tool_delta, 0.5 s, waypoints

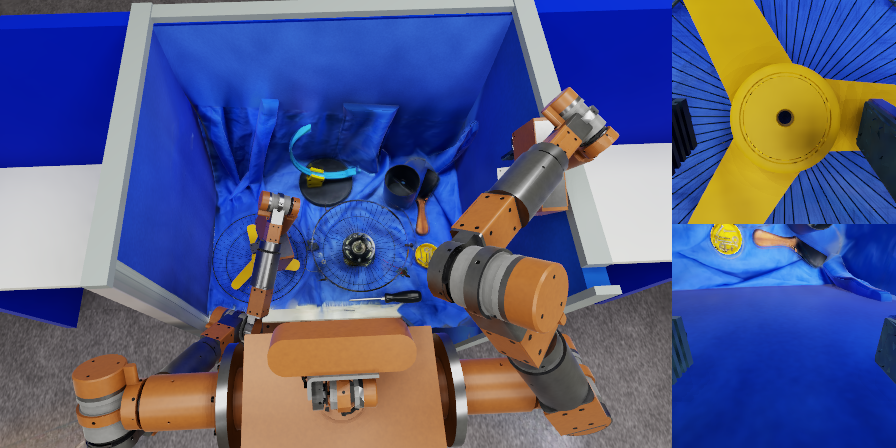R 358 761 402, 1 95 30, -6 -30 95, 88. L -211 1184 375, -40 91 -14, -34 0 94, 76. Camera 1238, 0 93 37, 100 0 0

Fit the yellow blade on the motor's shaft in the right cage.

R500500500500500500500 L496500508500501500499
